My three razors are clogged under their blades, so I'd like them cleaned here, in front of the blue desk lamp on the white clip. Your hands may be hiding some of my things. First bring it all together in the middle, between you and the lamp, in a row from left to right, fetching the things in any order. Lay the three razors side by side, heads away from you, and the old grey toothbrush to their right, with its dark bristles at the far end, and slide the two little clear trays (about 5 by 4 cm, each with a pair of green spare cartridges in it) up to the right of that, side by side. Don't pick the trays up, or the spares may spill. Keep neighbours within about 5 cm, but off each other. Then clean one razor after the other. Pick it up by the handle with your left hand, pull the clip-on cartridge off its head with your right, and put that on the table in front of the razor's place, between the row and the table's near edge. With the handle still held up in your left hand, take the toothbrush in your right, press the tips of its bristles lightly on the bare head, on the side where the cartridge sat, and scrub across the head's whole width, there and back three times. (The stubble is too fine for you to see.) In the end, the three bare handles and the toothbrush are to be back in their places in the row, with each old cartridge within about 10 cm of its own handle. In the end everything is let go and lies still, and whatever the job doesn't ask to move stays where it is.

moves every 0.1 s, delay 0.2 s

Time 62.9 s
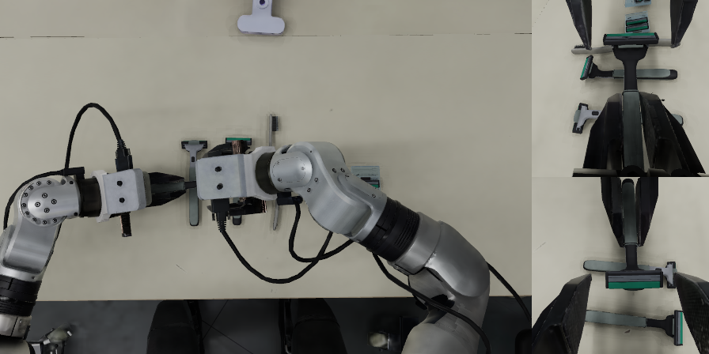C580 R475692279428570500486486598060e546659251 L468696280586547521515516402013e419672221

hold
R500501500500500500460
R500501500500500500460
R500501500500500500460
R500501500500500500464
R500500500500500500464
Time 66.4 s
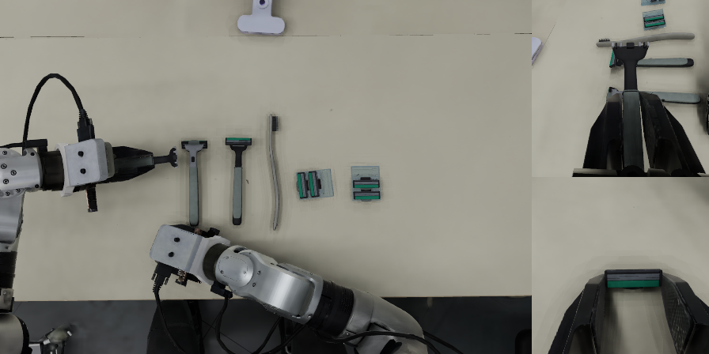C580 R457714261423559523528500596038e535684233 L458690287586547521515516402013e418666228

R501502498
R501502498
R501502499
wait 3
R501501500500500500516
R501501500500500500516
R501497500500500500513
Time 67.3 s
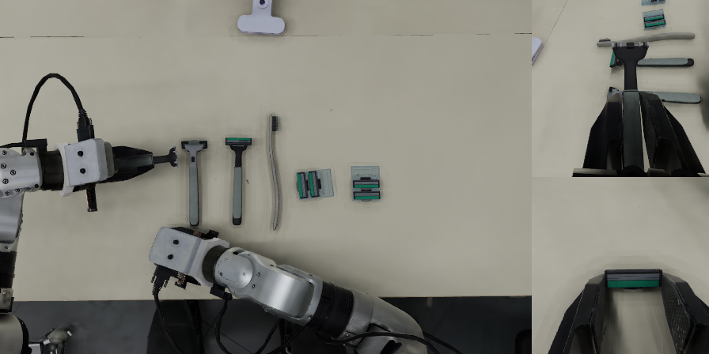C580 R456714260423559522528501596039e535684232 L458690287586547521515516402013e418666228

R501493500
R503481503500502500500
R505470507501505501500
R514464518503514504500
R522463527505522506500
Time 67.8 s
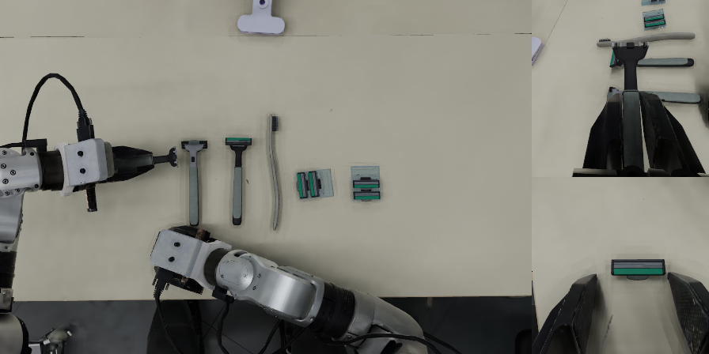C580 R458713258425563521528502596052e535684232 L458690287586547521515516402013e418666228

R535471537506532508500
R544478544507538508500
R550481548509542508500
R552481550510544507500
R553481550511544506500
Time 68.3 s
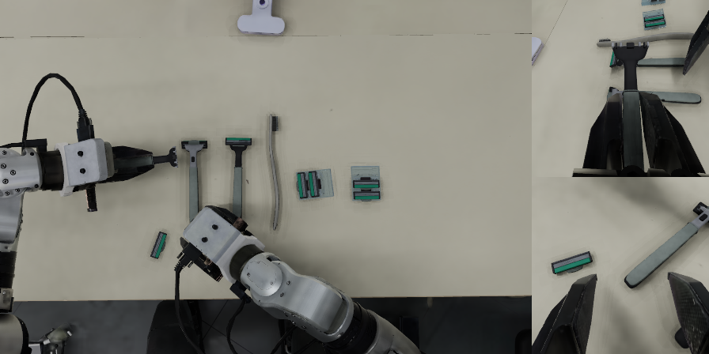C580 R472706269437559550563502577052e536687224 L458690287586547521515516402013e418666228

R554482549511543505500
R546486540510536503500
R538489532508529502500
R522490519506517502500
R510491511505508502500
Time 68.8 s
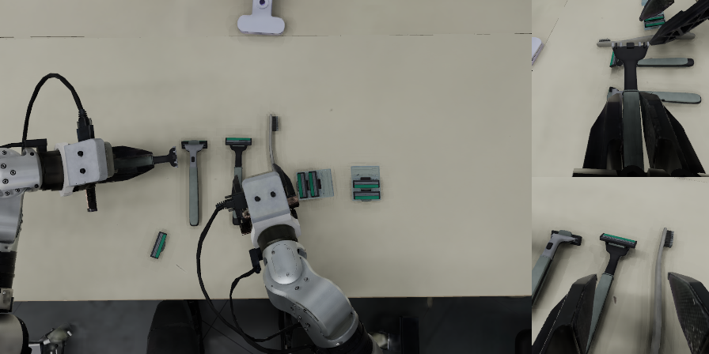C580 R492703288476550583596500528052e531690215 L458690287586547521515516402013e418666228

R502490506504503502500
R499491504504501502500
R499492504503501501500
R498492504503501501500
R499493503
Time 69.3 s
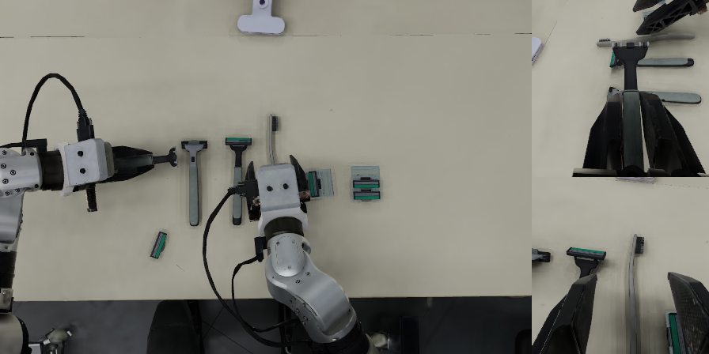C580 R497703291484548586598499518052e530690215 L458690287586547521515516402013e418666228

R498495502
R499496501
R499497501
R499498500
hold
